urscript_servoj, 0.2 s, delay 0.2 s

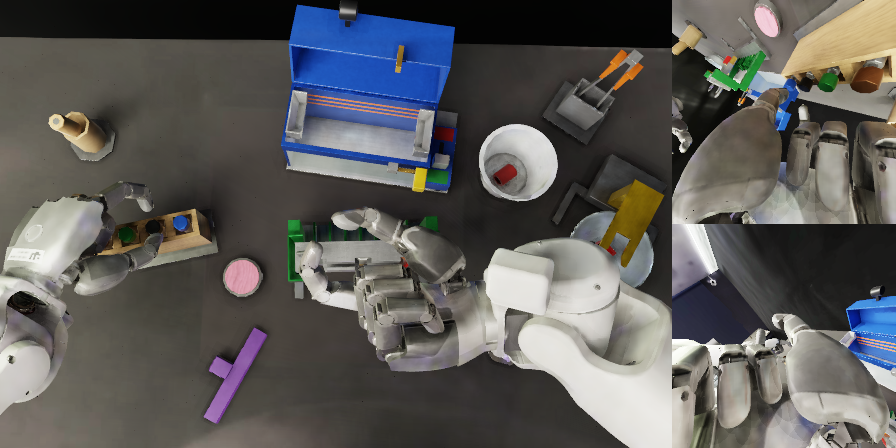R joints 41 -49 36 112 88 -33 -33, 381 23 327, 54 73 40, 78 -62 8, 21, tips -51 -72 198, -48 -99 197, -29 -70 100, -9 -76 95, 9 -85 85. L joints 81 -79 -27 111 -78 -27 -11, 419 242 121, 25 -54 -81, 94 34 6, 28, tips -46 78 194, -44 113 194, -23 78 97, -4 79 91, 17 85 83. Camera 302 11 866, 16 1 -99, 4 -100 -1
servoj([0.7122, -0.8587, 0.6328, 1.9566, 1.5418, -0.5800, -0.5774]) # right
rq_move(198) # right
set_thumb([-0.051, -0.072, 0.198]) # right
set_index([-0.048, -0.099, 0.197]) # right
set_middle([-0.029, -0.070, 0.100]) # right
set_ring([-0.009, -0.076, 0.095]) # right
set_little([0.009, -0.085, 0.085]) # right
servoj([1.4156, -1.3835, -0.4713, 1.9312, -1.3650, -0.4717, -0.1921]) # left
rq_move(183) # left
set_thumb([-0.046, 0.078, 0.194]) # left
set_index([-0.044, 0.113, 0.194]) # left
set_middle([-0.023, 0.078, 0.097]) # left
set_ring([-0.004, 0.079, 0.091]) # left
set_little([0.017, 0.085, 0.083]) # left

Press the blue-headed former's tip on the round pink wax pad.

rq_move(191) # right
servoj([1.3420, -1.2975, -0.3355, 1.8058, -1.4002, -0.2969, 0.0261]) # left
rq_move(176) # left
set_thumb([-0.046, 0.079, 0.194]) # left
set_index([-0.043, 0.112, 0.193]) # left
